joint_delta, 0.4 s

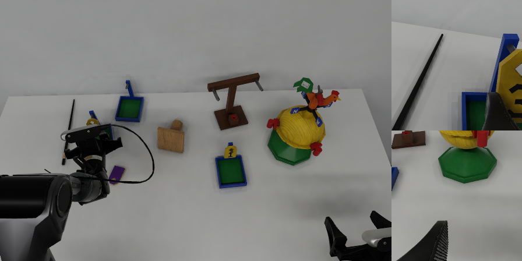R joints 1 2 1 8 27 -7, 167 -281 132, 90 10 -43, 9 -100 -4, 100. L joints 0 115 -39 -19 -51 6, 455 332 67, 90 20 -38, 22 -98 0, 32. Camera 18 67 782, 52 -2 -86, -4 -100 0

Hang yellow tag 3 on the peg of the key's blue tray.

L503509487502504501497
